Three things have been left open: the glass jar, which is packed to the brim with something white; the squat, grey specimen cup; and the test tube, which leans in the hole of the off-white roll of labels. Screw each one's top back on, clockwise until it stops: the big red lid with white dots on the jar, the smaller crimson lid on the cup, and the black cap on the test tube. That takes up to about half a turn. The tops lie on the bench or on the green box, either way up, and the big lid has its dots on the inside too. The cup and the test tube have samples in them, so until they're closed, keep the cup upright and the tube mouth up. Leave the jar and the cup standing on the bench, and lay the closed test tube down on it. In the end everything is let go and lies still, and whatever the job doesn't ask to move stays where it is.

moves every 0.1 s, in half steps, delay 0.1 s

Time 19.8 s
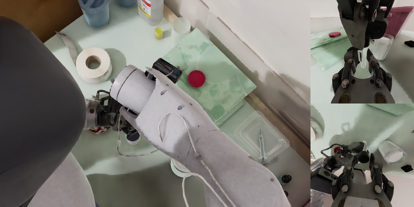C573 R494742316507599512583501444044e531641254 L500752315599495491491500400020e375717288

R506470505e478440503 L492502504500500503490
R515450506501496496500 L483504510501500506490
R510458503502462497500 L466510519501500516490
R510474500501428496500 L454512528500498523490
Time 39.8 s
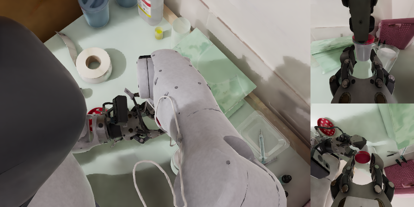C573 R502735315500600501600500505047e521623257 L507747314598482510510499400041e377718292

R495502496500522503500 L498504503
R497502498 L498502503
R497502498
R498502496
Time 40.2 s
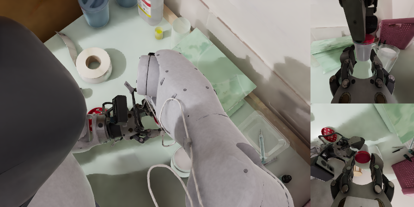C573 R501735315500600502600500491046e524626255 L506747314598482510510499401041e377718292

R498502496
R498502496
R498502496
R498502496
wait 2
R498500499499514502490 L500500500
R499500502500528500490 L500500500
R499500504500540500490
R500500507500546500490
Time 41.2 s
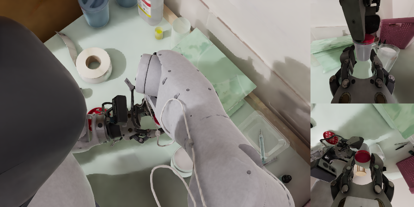C573 R501735315500600501597500476045e525627255 L506747314598483510510499401041e377718292

R498500506500528503490
R496500505500508503490e507508498
R498500503 L501498498501502498522
R498498503 L501498498501502498522
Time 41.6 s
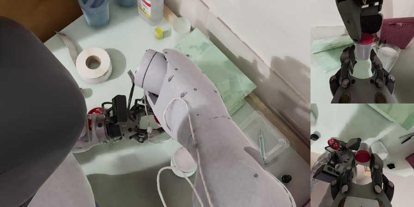C573 R502735315500600501592500461045e526629255 L506747315598483510510499401041e377718292

R498498503 L502498497500502500519
R501498506 L499504494500500503505
R502498504 L500504497
R502498504 L500504497
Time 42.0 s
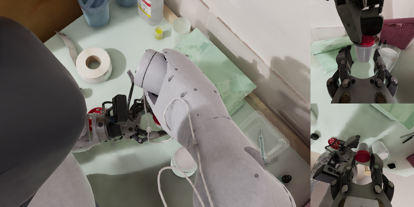C573 R501735315500600500592501461045e526630255 L506747315598482510510500401062e377718292

R502498504
R503498502
hold
hold
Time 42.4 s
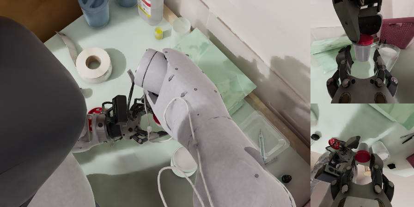C573 R501735316500600501592501460045e526630255 L506747315598483510510500401062e376718292

R506510502 L487500498
R513522502 L474500498
R535548503 L454506495499504512500
R551568508500498500490 L442512491499506522500
R554592508 L437532481498508546500
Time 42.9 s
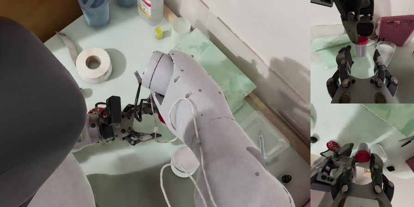C573 R506741317500600502592501461045e527634256 L500748313599489508508500400062e370715291

R548606506497502500490 L440552470496510569500
R524594498 L431554469497508575530
R508574496e504566508 L426556472498506573530
R497546498e504546501 L415552494497496570519
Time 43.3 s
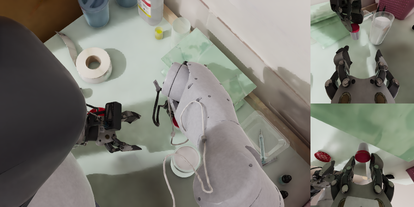C573 R514758319500600502592501461045e528646259 L486761307592539502502500400080e357708289

R494528495 L408546514497488568500
R500512497 L409528539494480565500
R501506498 L413510560493474562500
R500504500500502500518 L433494570493476557500e556534482
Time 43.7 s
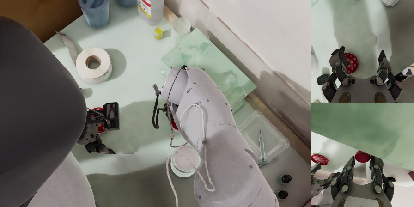C573 R514763319499600501592501461045e528651259 L465771311559581506512499401091e355706285

R498502499500502500518 L453490570492480551500e581550498
R500502497500502500512 L482500551495484534500
L499516529496490519500
L500518510497496510500
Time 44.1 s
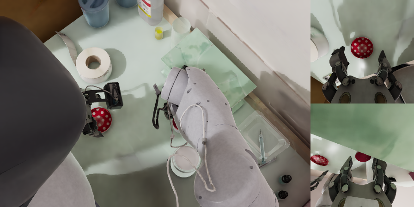C573 R514763319499600502592501460062e528651259 L455772322528596507524500403092e367713284

L504506505
hold
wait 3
L502508501
L503518500
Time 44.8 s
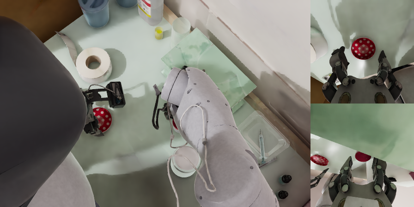C573 R514764319499600501592501460062e528651259 L456774323525597507525500403092e369714285

L500520500
L498518499
L499510502500500500460
L499504502500500500460
